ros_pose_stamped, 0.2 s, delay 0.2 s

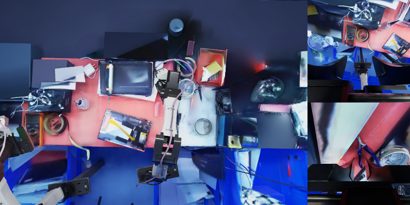R 383 -348 21, 26 8 -96, 25 -97 -2, 32. L 280 275 306, 47 1 -88, 2 -100 0, 87. Camera 269 -254 1273, 7 -1 -100, -18 -98 0
right_pose: {position: {x: 0.3829, y: -0.3476, z: 0.0213}, orientation: {x: -0.983, y: -0.122, z: -0.134, w: 0.024}}
right_gripper: {position: 0.0324}
left_pose: {position: {x: 0.2795, y: 0.2754, z: 0.3055}, orientation: {x: -0.970, y: -0.009, z: -0.243, w: 0.001}}
left_gripper: {position: 0.0870}

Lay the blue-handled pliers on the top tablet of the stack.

right_pose: {position: {x: 0.3829, y: -0.3476, z: 0.0195}, orientation: {x: -0.983, y: -0.122, z: -0.134, w: 0.024}}
right_gripper: {position: 0.0275}
left_pose: {position: {x: 0.2795, y: 0.2754, z: 0.3057}, orientation: {x: -0.970, y: -0.009, z: -0.244, w: 0.001}}
